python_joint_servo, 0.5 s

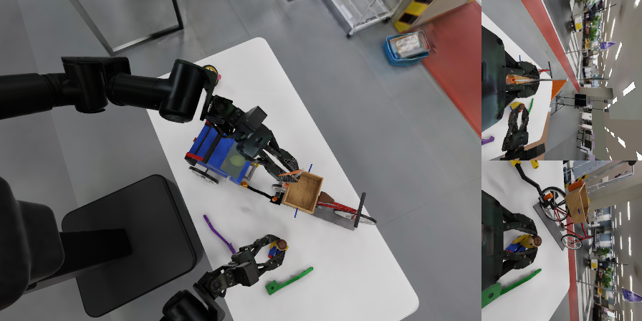R joints 4 -32 15 -103 -40 17 -23, 530 -291 75, 89 -3 -45, -5 -100 -3, 35. L joints -53 17 -46 -83 36 35 -23, 616 -126 298, 44 -83 -33, -88 -47 0, 6. Camera 449 -166 899, 10 22 -97, 91 -42 0
right.servo_j([0.078, -0.562, 0.269, -1.790, -0.695, 0.289, -0.402])
right.gripper.move(0.035)
left.servo_j([-0.919, 0.296, -0.799, -1.457, 0.620, 0.609, -0.404])
left.gripper.move(0.006)

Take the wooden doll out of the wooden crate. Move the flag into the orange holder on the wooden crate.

right.gripper.move(0.000)
left.servo_j([-0.910, 0.303, -0.832, -1.429, 0.630, 0.562, -0.397])
left.gripper.move(0.000)
